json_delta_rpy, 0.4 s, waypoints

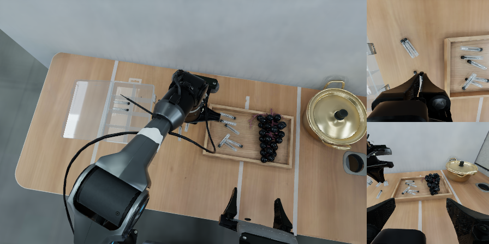R 180 -163 131, 92 -3 -39, -6 -100 -5, 99. L 367 32 67, 1 -1 -100, -5 -100 1, 8. Camera 165 8 750, 27 5 -96, 18 -98 0

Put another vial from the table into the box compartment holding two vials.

{"left": {"position": {"x": 6.7, "y": 69.7, "z": 6.2}, "rotation": {"roll": 0.7, "pitch": -0.1, "yaw": -26.7}, "grip": 0.02}}
